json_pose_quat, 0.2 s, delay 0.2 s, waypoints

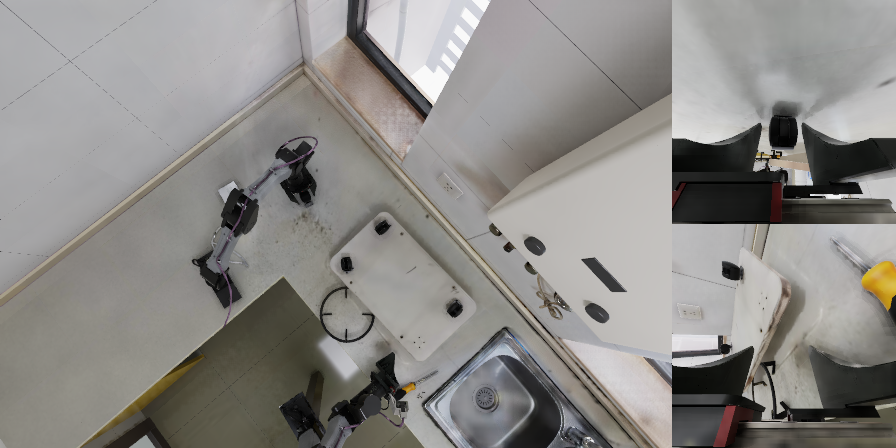R 365 -271 77, 94 1 -35, -31 -47 -83, 87. L 433 400 20, -2 -22 -97, 100 -3 -1, 64. Camera 343 46 1491, 9 13 -99, 84 -55 0
{"right": {"position": [0.365, -0.271, 0.077], "rotation": [0.296, -0.705, 0.423, -0.486], "gripper": 0.087}, "left": {"position": [0.433, 0.400, 0.020], "rotation": [0.075, 0.714, 0.691, -0.084], "gripper": 0.064}}

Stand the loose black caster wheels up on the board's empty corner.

{"right": {"rotation": [0.299, -0.704, 0.426, -0.483]}, "left": {"position": [0.433, 0.397, 0.022], "rotation": [0.078, 0.715, 0.689, -0.084]}}
